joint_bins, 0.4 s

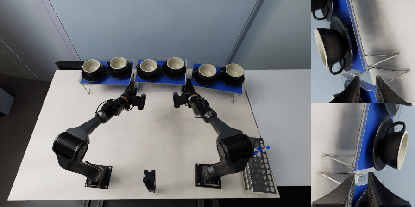R joints 23 89 -49 6 -2 -98, 424 -175 202, 81 19 -56, 54 14 83, 17. L joints -20 91 -55 2 4 87, 413 99 196, 77 -28 -57, -51 26 -82, 17. Camera -129 -18 986, 50 0 -86, 0 -100 0

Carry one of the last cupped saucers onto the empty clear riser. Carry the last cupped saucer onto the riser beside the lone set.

128 128 128 133 127 123 42 128 128 128 133 128 124 42
